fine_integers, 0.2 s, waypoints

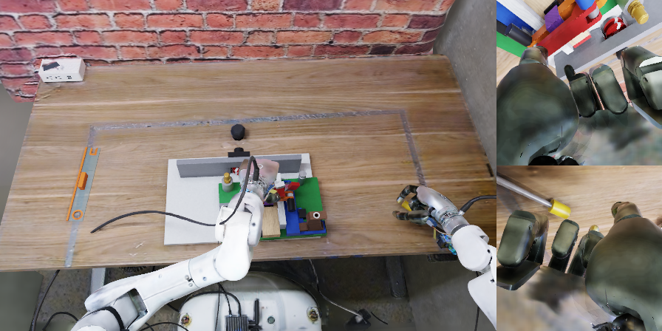R 430 -418 65, 31 66 -68, -87 49 8, 31, tips 41 -140 240, 43 -180 240, 32 -140 150, 53 -143 142, 67 -149 120. L 465 -69 157, 11 -30 -95, 99 9 9, 34, tips -8 144 239, -7 188 237, 4 149 142, 22 154 132, 41 162 118. Camera 0 22 1123, 48 -2 -88, -5 -100 0
42957,-41779,6473,-11823,20953,6049,3071,4079,-13989,24005,4258,-18018,24012,3157,-14032,15001,5319,-14342,14227,6699,-14919,11972,46538,-6935,15702,19376,20852,-2135,3414,-789,14394,23867,-695,18828,23661,414,14907,14197,2210,15356,13239,4080,16207,11805

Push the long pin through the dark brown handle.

43781,-45423,5873,-11588,22330,4656,3333,4099,-14065,23976,4271,-17939,23985,3157,-14032,15002,5319,-14342,14227,6698,-14920,11972,46507,-6940,15646,19338,20863,-2064,3652,-788,14404,23866,-665,18721,23631,414,14906,14198,2214,15350,13246,4077,16212,11802
